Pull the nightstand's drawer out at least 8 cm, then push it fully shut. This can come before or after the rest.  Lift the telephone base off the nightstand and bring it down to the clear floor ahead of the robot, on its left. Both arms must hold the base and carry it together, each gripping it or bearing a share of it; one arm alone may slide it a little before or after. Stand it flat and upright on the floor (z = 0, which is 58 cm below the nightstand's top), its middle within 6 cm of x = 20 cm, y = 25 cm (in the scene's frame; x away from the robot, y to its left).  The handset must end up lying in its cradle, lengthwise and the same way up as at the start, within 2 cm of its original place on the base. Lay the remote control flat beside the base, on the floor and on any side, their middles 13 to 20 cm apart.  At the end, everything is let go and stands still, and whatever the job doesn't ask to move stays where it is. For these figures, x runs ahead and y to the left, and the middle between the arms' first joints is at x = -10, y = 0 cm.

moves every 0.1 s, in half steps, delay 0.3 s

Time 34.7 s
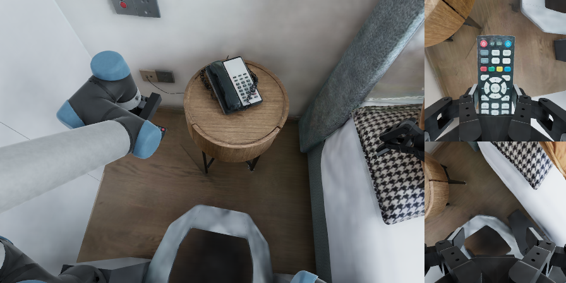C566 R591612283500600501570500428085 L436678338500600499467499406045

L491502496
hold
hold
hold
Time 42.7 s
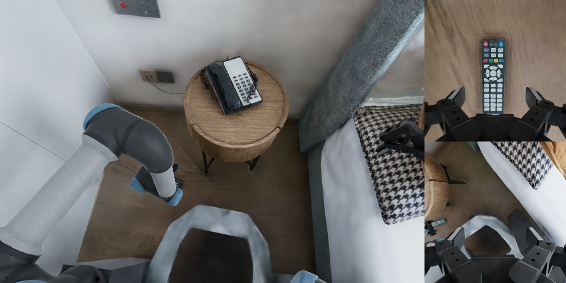C566 R591612283500600501570500428085 L436812338501600499457499410085

L500362510499500494500
L500362510499500494500
L498362509499500494500
L498364511499502494500
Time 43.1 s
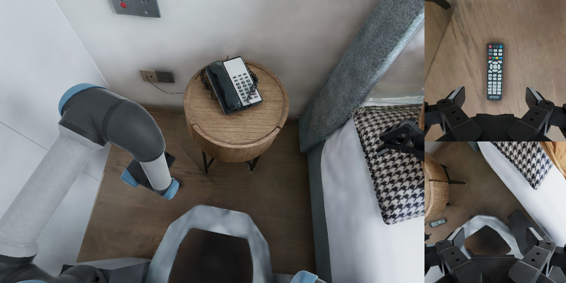C566 R591612283500600501570500428085 L436785338504600497458499409085

L496364509
L496364511499502494500
L496364511499500494500
L496362511499500494500
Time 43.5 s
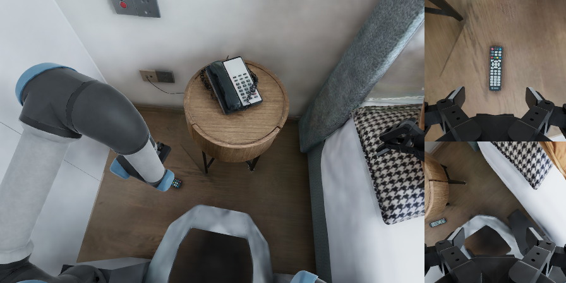C566 R591612283500600501570500428085 L436764339507600496459499409085

L496362511499500494500
L496362511
L494364511499502494500
L494364509
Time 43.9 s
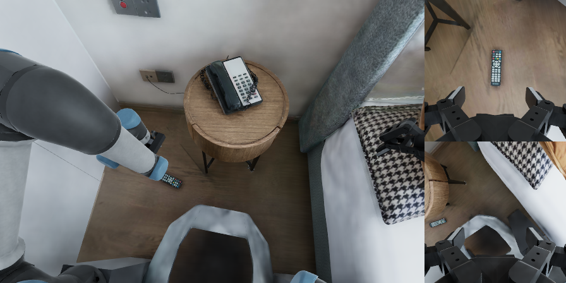C566 R591612283500600501570500428085 L435740341510599494460499409085

L492364510499502494500
L494364511501500494500
L492364514501500494500
L494362513501500494500
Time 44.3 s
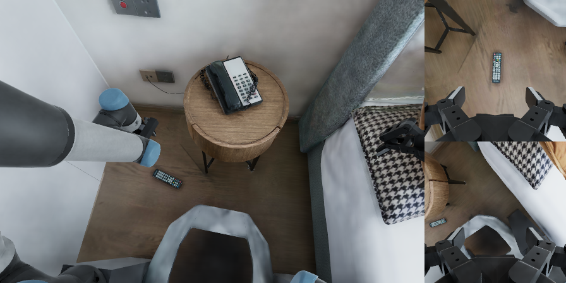C566 R591612283500600501570500428085 L434716342513599493460499408085

L492362514499502494500
L493362516499502494500
L494390513
L496418511501500496500
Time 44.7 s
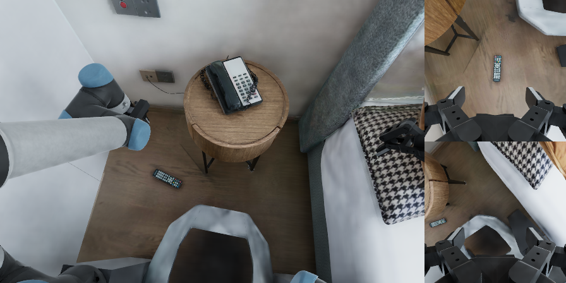C566 R591612283500600501570500428085 L433692344516598492461499408085

L497458507
L497478505
L498492502
L498492502
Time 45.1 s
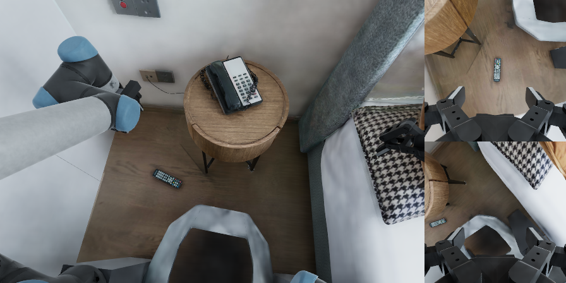C566 R591612283500600501570500428085 L432674346519598491461499408085

L498492502
L498492502
L498496502
hold
hold
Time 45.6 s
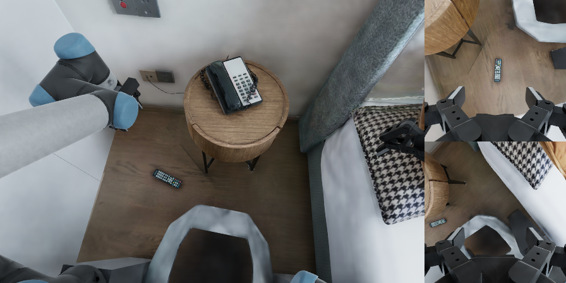C566 R591612283500600501570500428085 L432673346519598491461499408085

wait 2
R499502504
R496506513500504500500
R493512528500508500500
R490520543500512500500
R482528556500514500500
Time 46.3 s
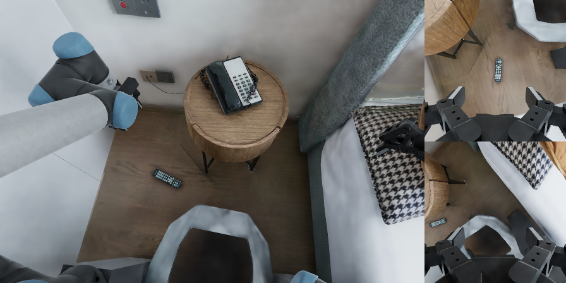C566 R590613284500600501569500428085 L432673346519598491460500408085

R474536568500518500500
R466544578500522500500
R457554583500524500500
R445564588500526500500
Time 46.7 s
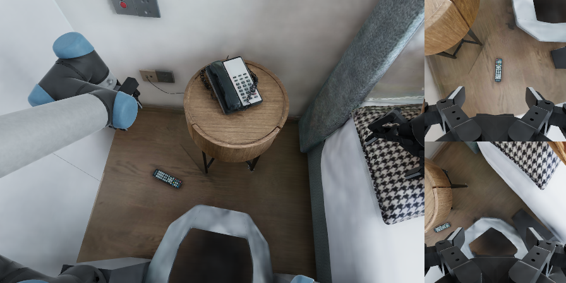C566 R587618293500600500563500422085 L432673346519598491460500408085

R433572590500528500500
R421580588500530500500
R410588584500530500500
R400594576500530500500
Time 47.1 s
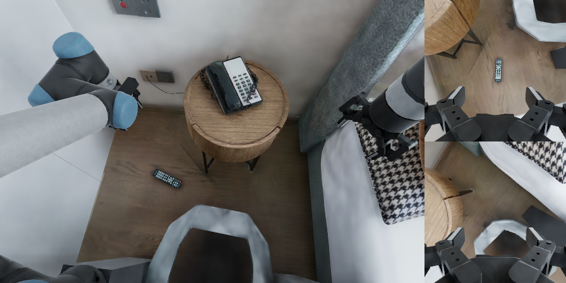C566 R578629309500600500549500413085 L432673346519598491460500408085

R393600567500530500500
R386604556500528500500
R385604546500528500500
R387604536500526500500
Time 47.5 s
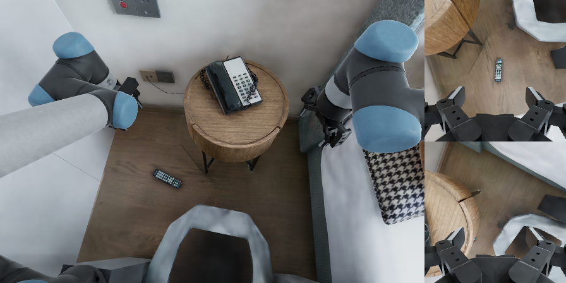C566 R563644321500600500533500406085 L432673346519598491460500408085

R391600525500526500500
R397594513500524500500
R405584506500522500500
R419574501500518500500
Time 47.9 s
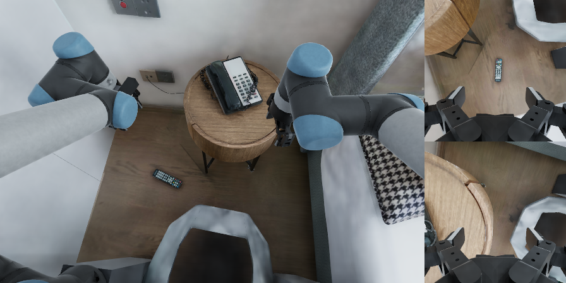C566 R543663329500600500516500401085 L432673346519598491460500408085

R433562498500514500500
R451546497500510500500
R469528498502506500500
R486512499
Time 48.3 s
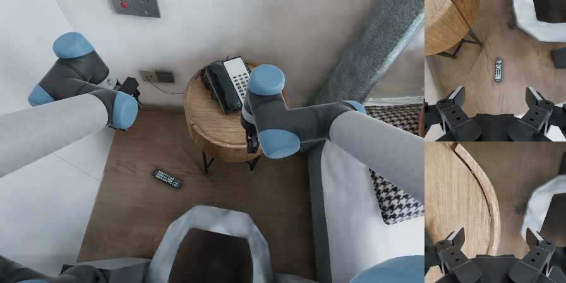C566 R526678330500600499503499400085 L432673346519598491460500408085

R494504501
hold
hold
hold
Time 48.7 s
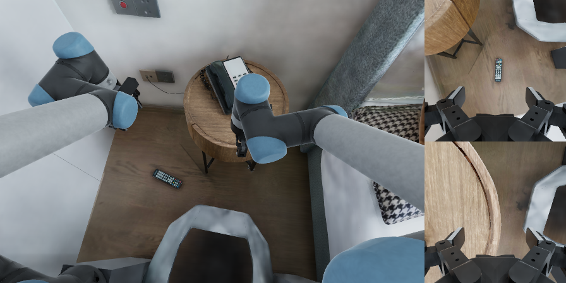C566 R521683329500600500499500400085 L432673346519598491460500408085

hold
R500504500500500500460
R500506500500500500460
R500508500500500500460
R500508500500500500462
R500508498498500500477
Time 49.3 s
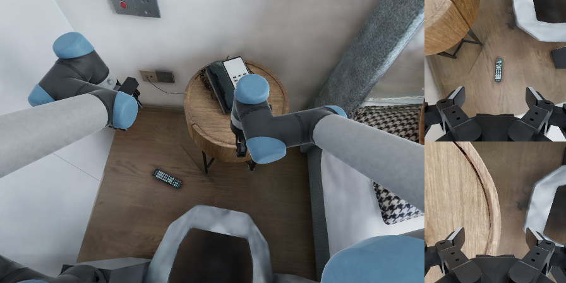C566 R521684329500600500499500400070 L432673346519598491460500408085

R500508498498500500488
R500508498
R502508500
R502506500
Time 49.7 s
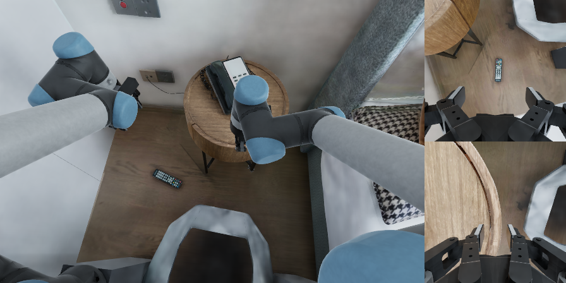C566 R521685330500600500499500400033 L432673346519598491460500408085

R502506498
R502508498
R502508500
R502508500
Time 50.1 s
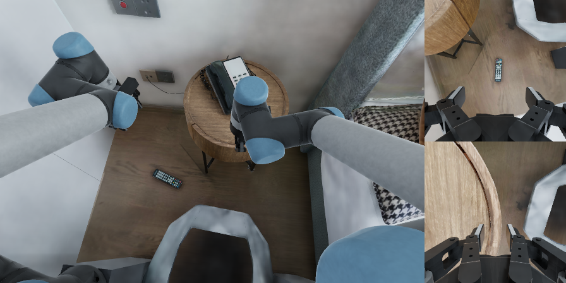C566 R521686330500600500499500400032 L432673346519598491460500408085

R502506500
R502506500
R502506500
R502506498
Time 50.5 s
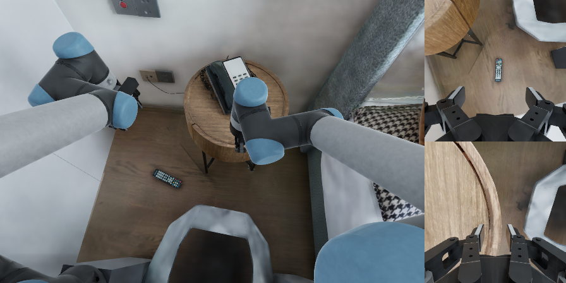C566 R521687330500600500499500400032 L432673346519598491460500408085

R502504498
hold
hold
hold
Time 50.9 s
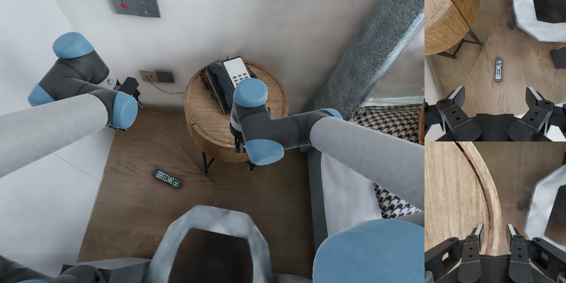C566 R521687330500600500499500400032 L432673346519598491460500408085

R500504500
R500504500
R500506500
hold
R500504500
R500504500
R500504500
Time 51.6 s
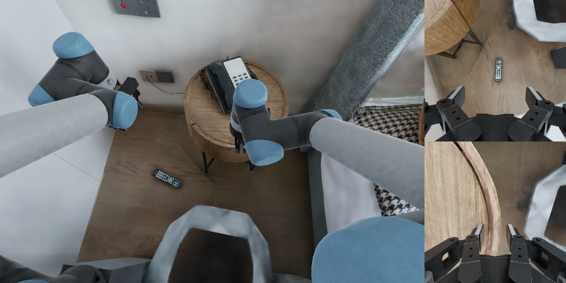C566 R521688329500600500499500400032 L432673346519598491460500408085

R500504500
R502504500
R502506500
R500506500
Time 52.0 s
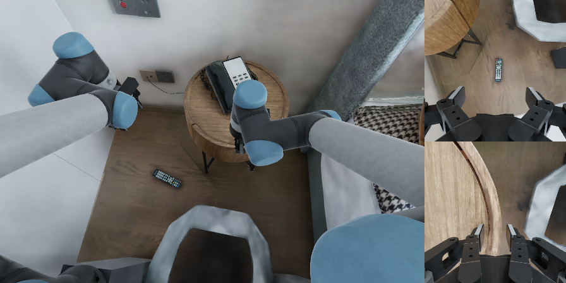C566 R521689329500600500499500400032 L432673346519598491460500408085

R500506500
R500504500
R500500500
hold
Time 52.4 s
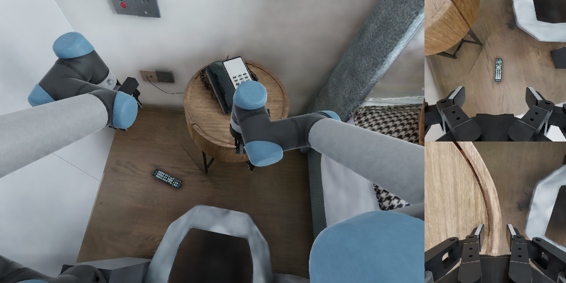C566 R521690330500600500499500400032 L432673346519598491460500408085

R500498500
R500496500
R500494500
R500494500
R500494502
R500496498
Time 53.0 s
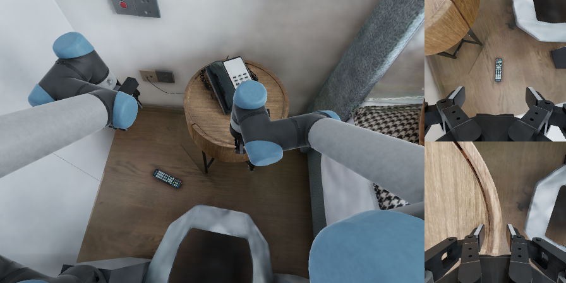C566 R521690330500600499499499400032 L432673346519598491460500408085

R500498492502500500500
R499496486
R500496480
R499498474
R499498472
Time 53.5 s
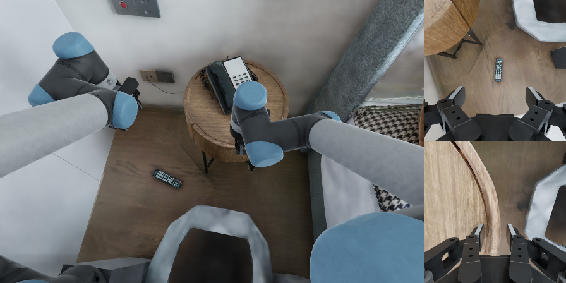C566 R521690328500600500499500400032 L432673346519598491460500408085

R498500468
R498502466
R497502472
R497500474
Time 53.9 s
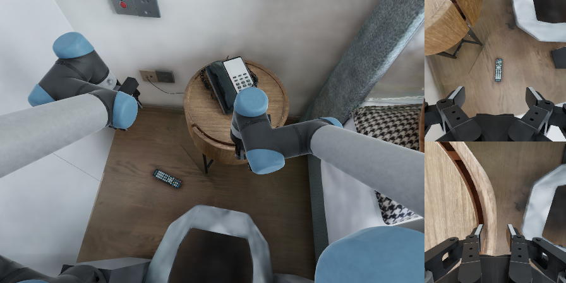C566 R521690324500600500499500400032 L432673346519598491460500408085

R499498472
R498498466
R498498468
R497498472
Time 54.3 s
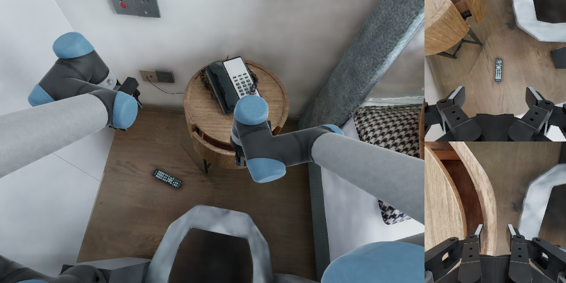C566 R521690319500600500499500400032 L432673346519598491460500408085

R497498474
R498498476
R498498478
R499496482
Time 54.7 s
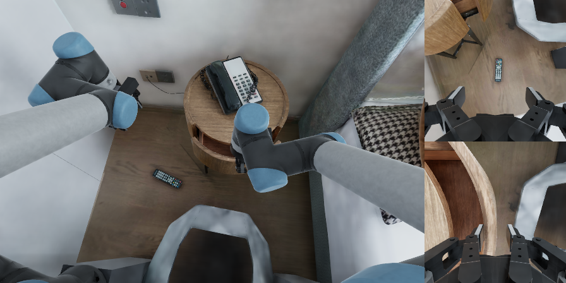C566 R521691314500600500499500400032 L432673346519598491460500408085

R499496484
R499496484
R497498484
R497498486
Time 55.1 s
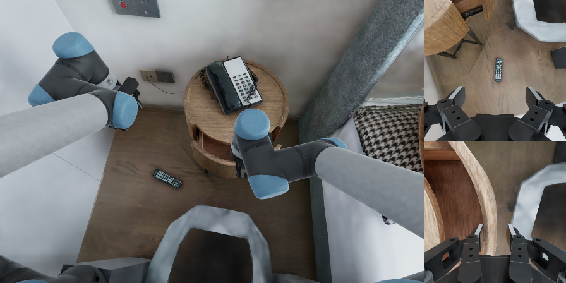C566 R521691311500600500499500400032 L432673346519598491460500408085

R498496488
R498496490
R498496490
R498498490
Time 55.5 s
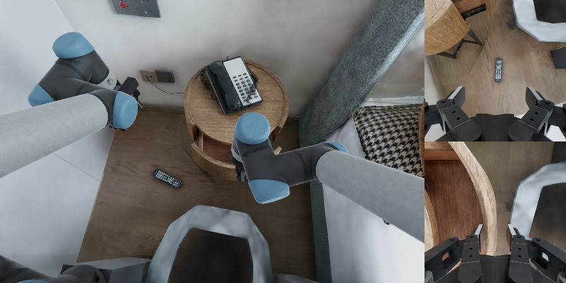C566 R521691308500600500499500400032 L432673346519598491460500408085

R498498490
R499498492
R499496492
R499496492
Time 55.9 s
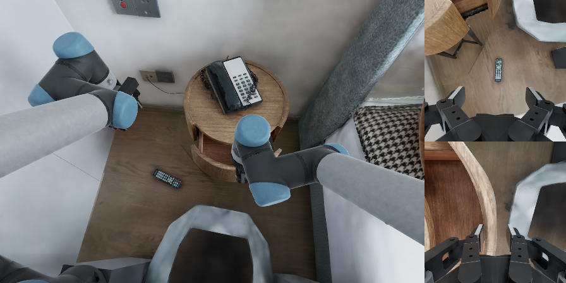C566 R521691307500600500499500400032 L432673346519598491460500408085

R499496492
R499498492
R499498492
R499498492
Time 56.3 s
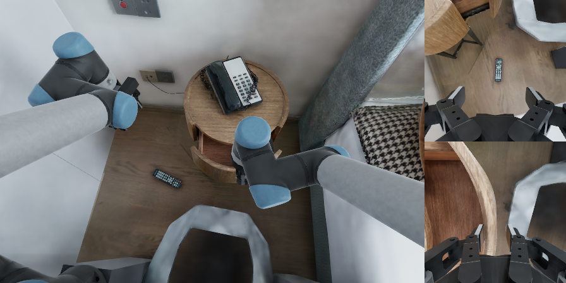C566 R521691306500600500499500400032 L432673346519598491460500408085

R497496493
R497496493
R499496492
R499498494
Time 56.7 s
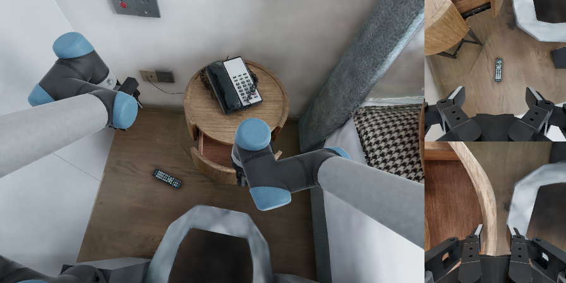C566 R521691305500600500499500400032 L432673346519598491460500408085

R499498496
hold
hold
hold
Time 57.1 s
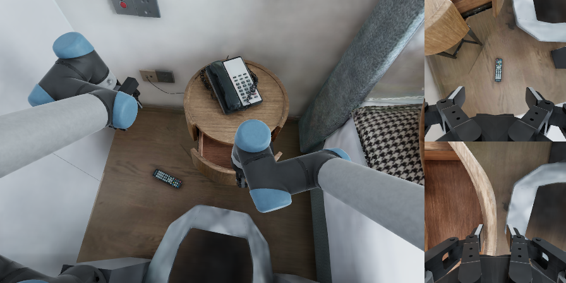C566 R521691304500600500499500400032 L432673346519598491460500408085

R498498513504500501500
R499496525508500500500
R500496535512500500500
R500498524508500499500
R501500526508500500500
R500500531508500500500
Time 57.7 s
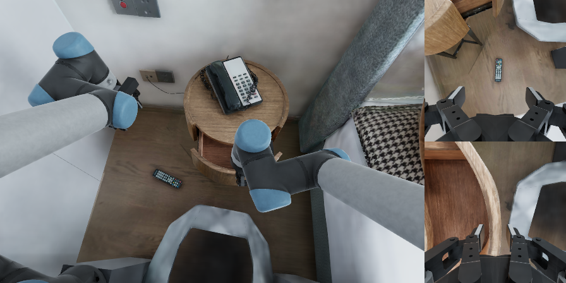C566 R521690306500600503499503400032 L432673346519598491460500408085

R501498538510500500500
R501498538510500500500
R501498528508500500500
R502498530508500500500
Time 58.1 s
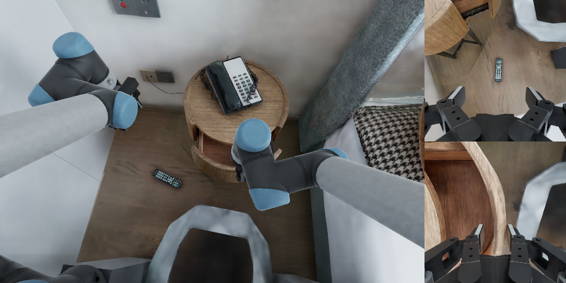C566 R521690311500600508499508400032 L432673346519598491460500408085

R502496530508500499500
R501496536508500499500
R502496534508500499500
R502496532506500501500
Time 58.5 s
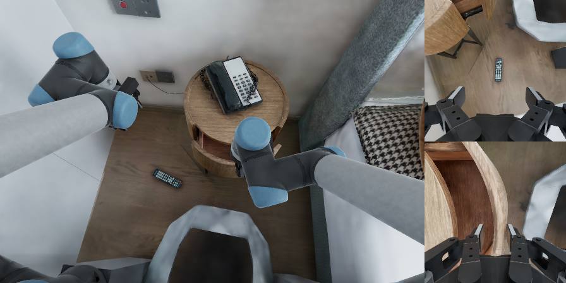C566 R521690315500599513499513401032 L432673346519598491460500408085

R502496522
R502498520
R502498520
R500498524
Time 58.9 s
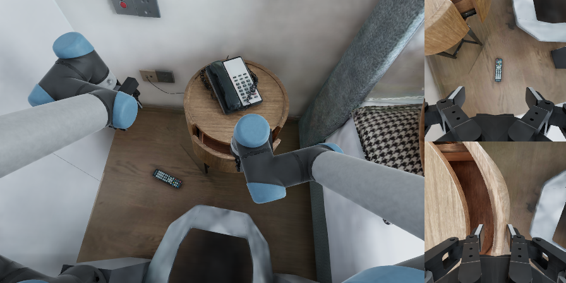C566 R521689320500599517500517401032 L432673346519598491460500408085

R502498522
R502498522
R502498520
R501498518
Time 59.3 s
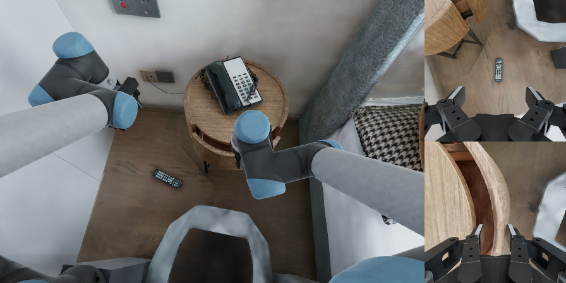C566 R521689323500598517500517402032 L432673346519598491460500408085

R503500514
R503500514
R503500514
R503500514
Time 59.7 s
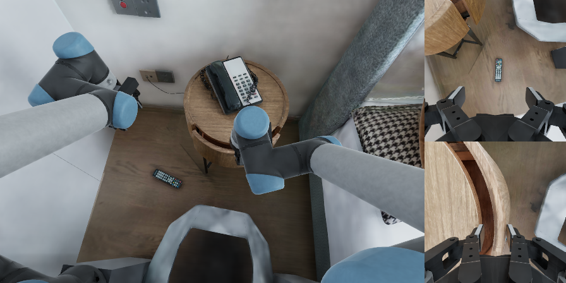C566 R521689325500598517500517402032 L432673346519598491460500408085

R502500512
R502500512
R502500512
R502500512
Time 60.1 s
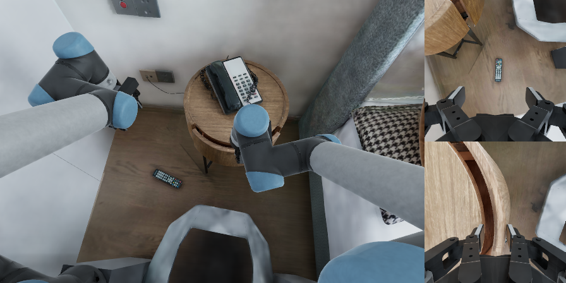C566 R521689327500598517500517402032 L432673346519598491460500408085

R502500512
R502500512
R502500512
R502500512
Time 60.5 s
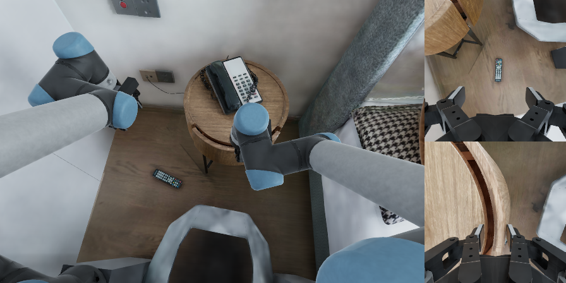C566 R521689328500598518500518402032 L432673346519598491460500408085

R502500512
R502500510
R502500510
R502500510
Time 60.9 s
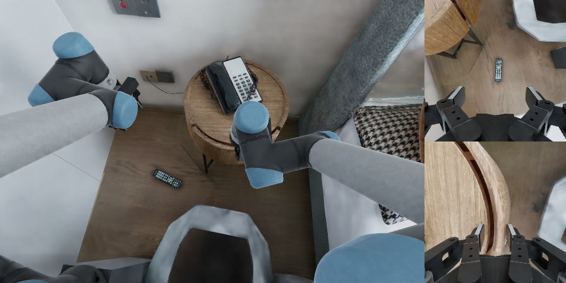C566 R521689329500598518500518402032 L432673346519598491460500408085

R502500510
R501500508
R503500506
R503500506
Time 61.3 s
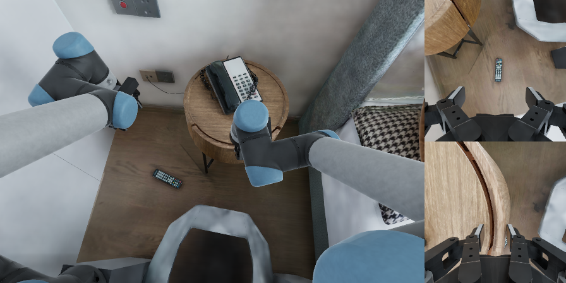C566 R521689330500598518500518402032 L432673346519598491460500408085

R501500504
hold
hold
hold
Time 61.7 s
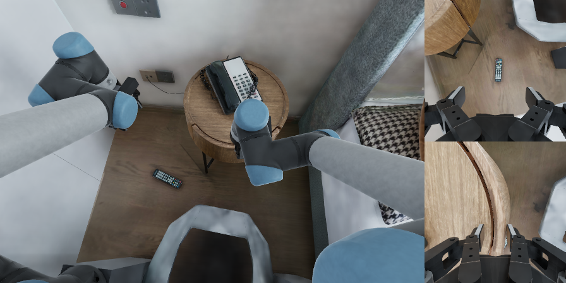C566 R521689330500598518499518402032 L432673346519598491460500408085

R500500502
hold
R501500504
hold
R501500504
R501500504
R500500500
hold
R500498500
hold
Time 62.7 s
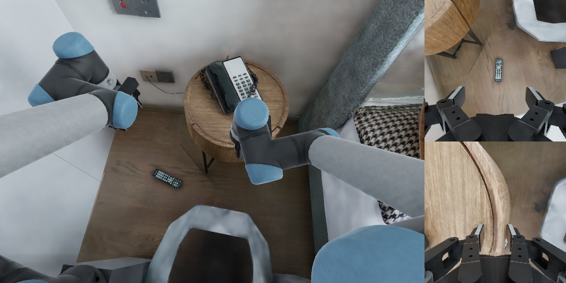C566 R521689331500598517499517402032 L432673346519598491460500408085

hold
R499480496498500500540
R501462494496500499540
R517428495490506500540
R536408499486512501540
R556394508484522503529
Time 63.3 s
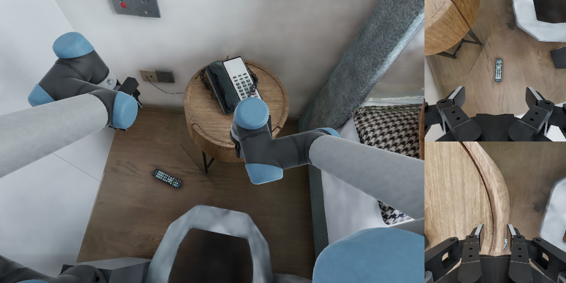C566 R521688330500599517499517401038 L432673346519598491460500408085

R566398516486526503518
R545434514492518501506
R520472507496506501500
hold
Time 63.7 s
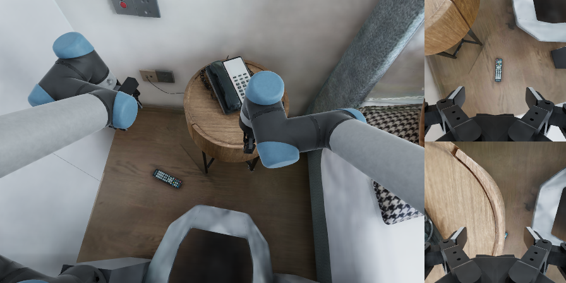C566 R528672331501600508491508401082 L432673346519598491460500408085

hold
hold
hold
R503500518500504500500
